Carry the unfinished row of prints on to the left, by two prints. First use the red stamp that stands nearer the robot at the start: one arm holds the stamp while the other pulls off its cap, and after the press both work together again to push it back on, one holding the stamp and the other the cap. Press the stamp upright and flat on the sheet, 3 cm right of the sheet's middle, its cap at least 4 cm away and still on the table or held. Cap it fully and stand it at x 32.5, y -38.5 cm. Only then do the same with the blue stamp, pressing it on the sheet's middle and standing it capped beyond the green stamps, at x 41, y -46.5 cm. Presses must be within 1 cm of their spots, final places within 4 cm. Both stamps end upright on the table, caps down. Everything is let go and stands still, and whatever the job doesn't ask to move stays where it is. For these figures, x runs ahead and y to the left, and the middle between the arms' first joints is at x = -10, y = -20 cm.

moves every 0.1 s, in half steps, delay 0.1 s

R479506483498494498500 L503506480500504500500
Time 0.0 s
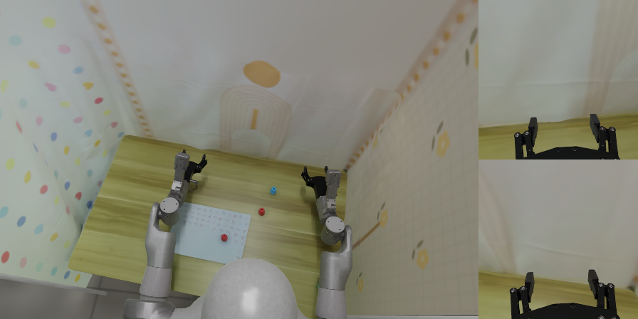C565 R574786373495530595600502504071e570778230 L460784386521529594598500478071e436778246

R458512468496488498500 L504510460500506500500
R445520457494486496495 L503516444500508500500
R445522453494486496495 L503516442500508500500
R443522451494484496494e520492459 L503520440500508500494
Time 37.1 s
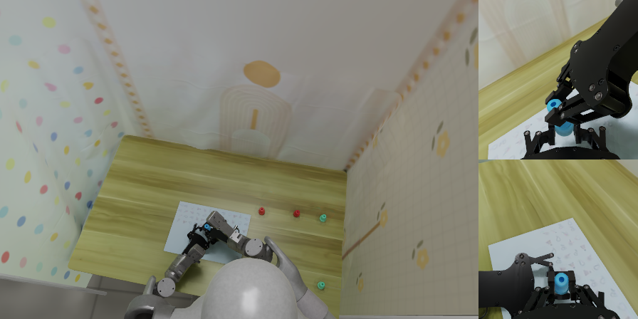C565 R472805323431557545554500584017e572778235 L474814324552524582579523444023e430763200

L502490498478502471490
L502488498478502471490
L500486500487500483490
L500486502
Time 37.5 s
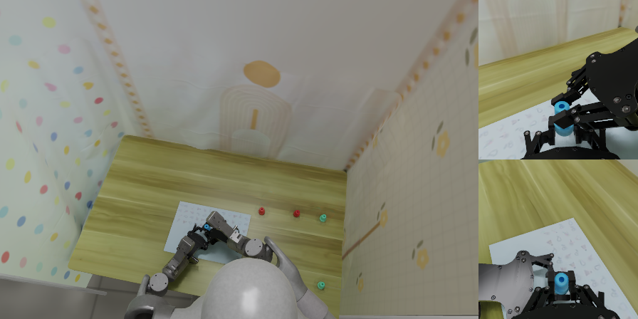C565 R472805323431557545554500584017e572778235 L474812323556525579581501442023e429763200

L500488500
L500496498
L500496500
hold
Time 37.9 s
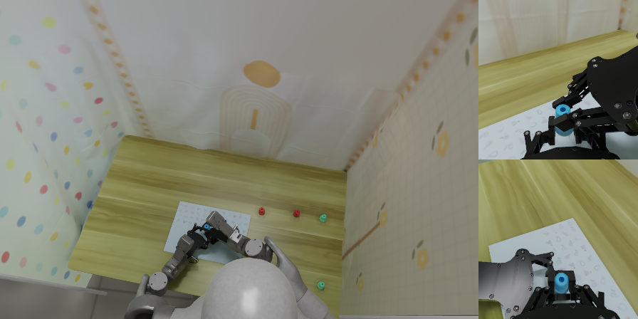C565 R472805323431557545554500584017e572778235 L474811323556525579581500442023e429762200

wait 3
L500496500502500500520
L500498500502500500520
L500498500500500500517
L498506498
L498504498
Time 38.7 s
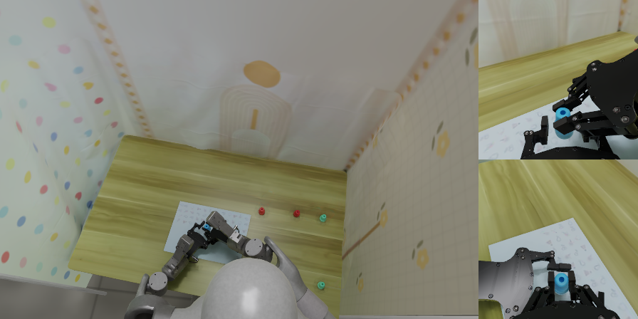C565 R472805323431557545554500584017e572778235 L474810324557524579581500442041e428762199

L498504498
hold
L485502479
L470502458
R527500508500508500490 L476502465
R551500517500514500490 L489500485
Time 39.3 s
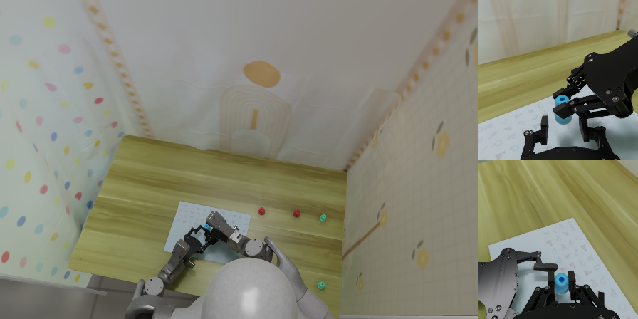C565 R473805323431557545555500583017e573778234 L471811319556525579581500442041e427759197

R569502522500520500490 L496496494
R571502524500522500490 L496496494
R571502524498522500490 L496496492
R571502524498522500490 L496496492
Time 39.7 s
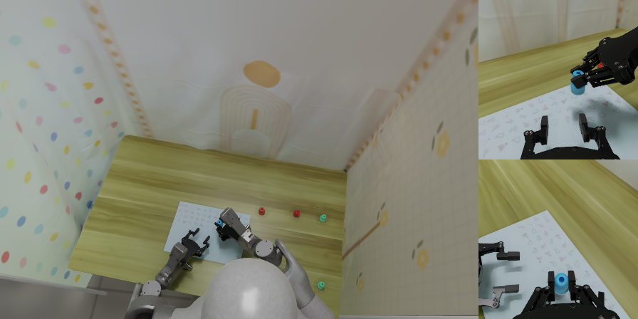C565 R486805328438557554566500575017e575777228 L469811317556525579581500442041e427758195

R573502524500522500490 L496496492
R573502522500522500490 L496496494
R571502524500522500490 L496496494
R571502524500522500490 L496496492
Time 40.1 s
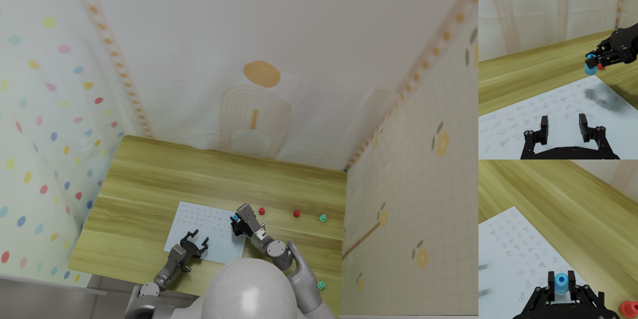C565 R500805333447557563577500564017e576776222 L468810316556525579581500442041e426757194

R571500524500522500490 L496496492
R571500524500522500490 L496496492
R571500524500522502490 L496496494
R571500524500522502490 L496496494
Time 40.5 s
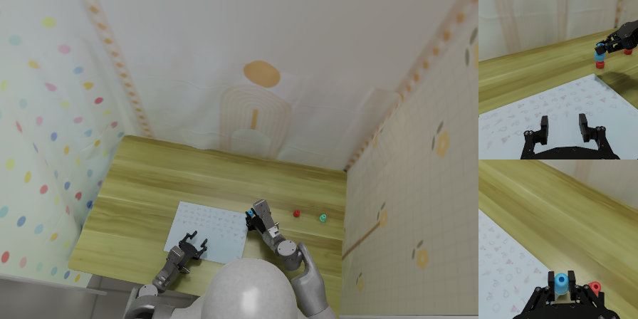C565 R515806337458557570586500552017e576776218 L467810314556525579581500442041e426755193

R570498526500522500490 L496496492
R570498526500522500490 L496496492
R570498526502522502490 L496496492
R571500524500522502490 L496496494
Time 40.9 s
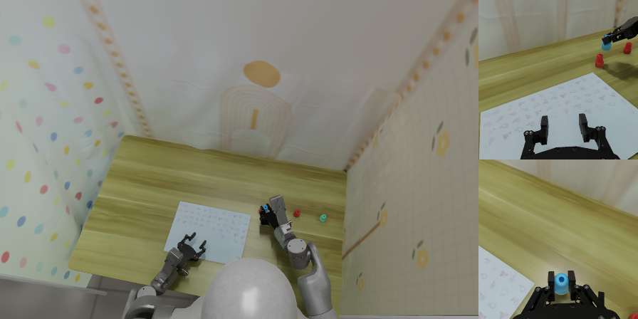C565 R529805342469557576592500538017e575776216 L466810312556525579581500442041e426754192

R571500524500522500490 L496496492
R572500526500524500490 L496496492
R570500524500522500490 L496496492
R570500524500522502490 L496496494
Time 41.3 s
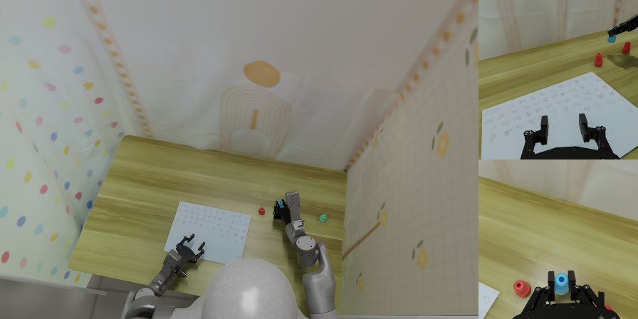C565 R545806348483557580598500522017e572776216 L465809311556525579581500442041e425753191

R572498526500522502490 L496496494
R572498526500522500490 L496496492
R572496528500522500490 L494496492
R570498528502522502490 L494496492
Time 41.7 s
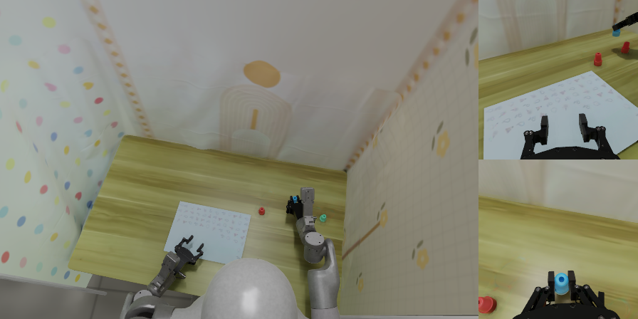C565 R559806352495557582600500506017e569777219 L464809309556525579581500442041e425751190

R570498528502524502490 L496496494
R572498526500524500490 L496496492
R570498526500522500490e506502530 L496496492
R570500526502522502490e510502529 L496496492
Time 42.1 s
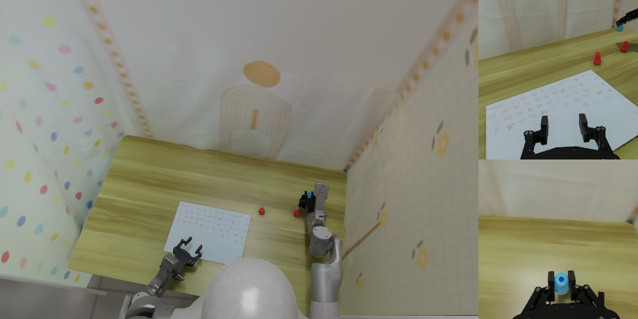C565 R572806356506557582600500492017e567778222 L463808308556525579581500442041e425750189

R545500517502514500490 L498496496
R529518512502508500490 L498496498
R523532511500506500490 L498496496
R525538509498506500490 L498498496
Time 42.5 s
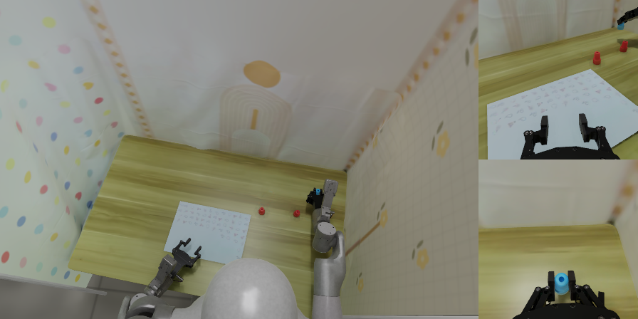C565 R581810360514557581599500483017e568778226 L462808307556525579581500442041e424749189

R514528507e516498505 L498498496
R506524504e518498501
R504522502
R502518502 L500498498
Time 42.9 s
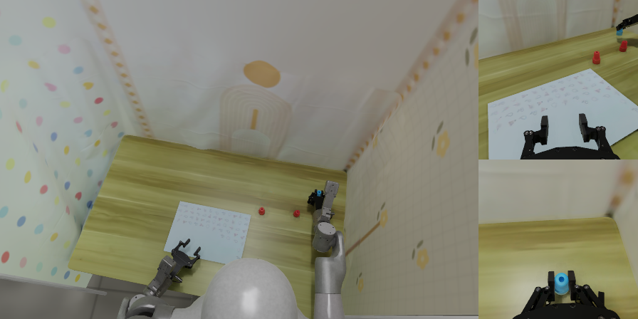C565 R583815360515557580598500481017e570778227 L462808306556525579581500442041e424749188

R500514502
R500512502 L500498498
R502514502 L498498498
R502514502e514498499
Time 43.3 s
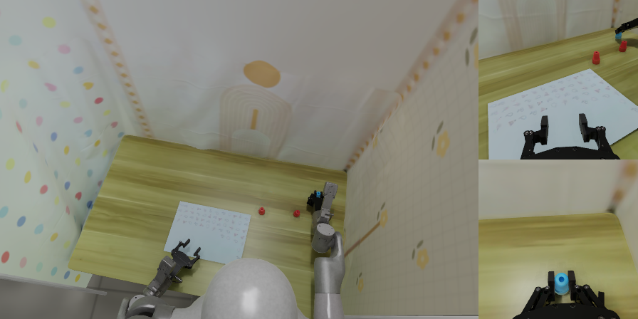C565 R583818360515557580598500481017e570778227 L462808306556525579581500442041e424749188

R500508502e516498499
R502502502502500498522
R502502500500500500522
R502502498500500500518
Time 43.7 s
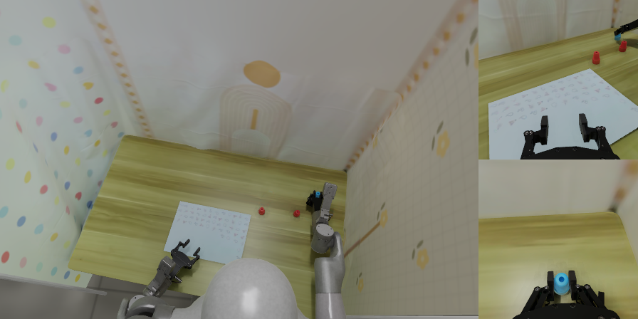C565 R582819361515557581598500481033e572778227 L462808306556525579581500442041e424749188

R502500500500500500505
hold
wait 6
R497486480
R494474462
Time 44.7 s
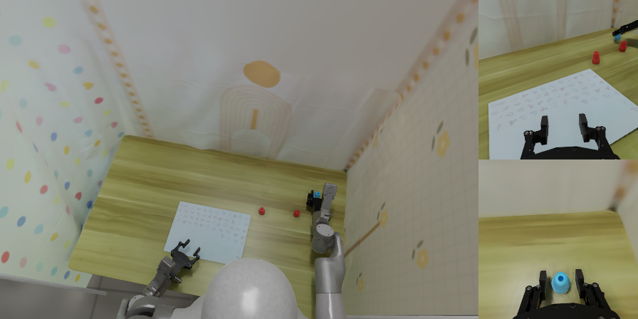C565 R582818360515557581598500482038e572778225 L462808306556525579581500442041e424748188

R491468448
R491468446
R491464448
R491462450
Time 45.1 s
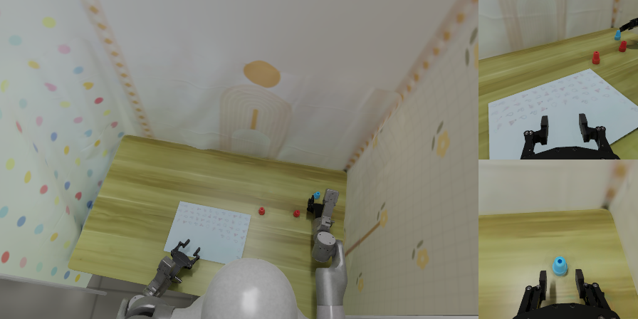C565 R581812351515557581598500482038e571777217 L462808306556525579581500442041e424748188

R491458452
R491456454
R496476472
R497494488
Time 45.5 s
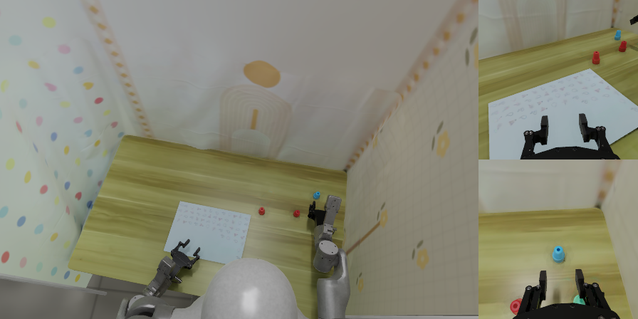C565 R579803343515557581598500482038e571775210 L462808306556525579581500442041e424748188

R500502496
hold
hold
hold
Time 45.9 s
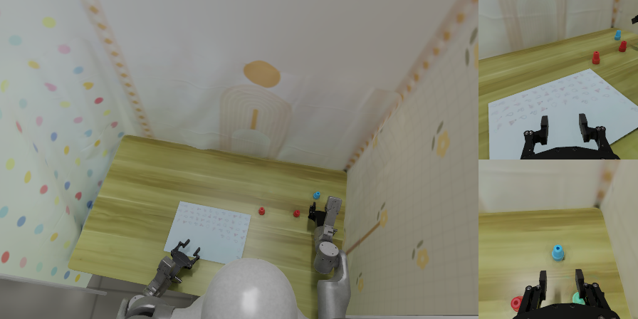C565 R579803342515557581598500482038e570775209 L462808306556525579581500442042e424748188

hold
hold
hold
hold
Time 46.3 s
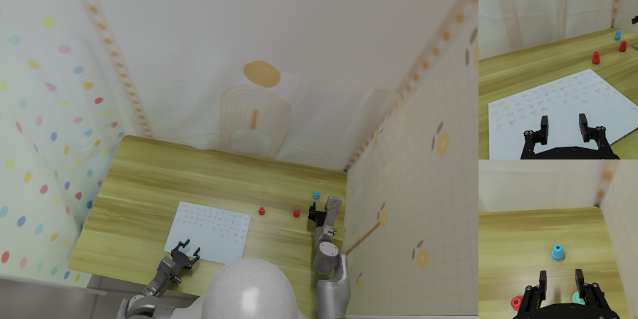C565 R579803342515557581598500481038e570775209 L462808306556525579581500442041e424748188

hold
hold
hold
hold
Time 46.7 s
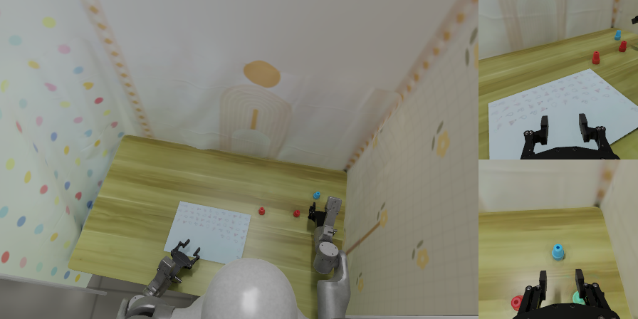C565 R579803342515557581598500481038e570775209 L462808306556525579581500442041e424748188

done
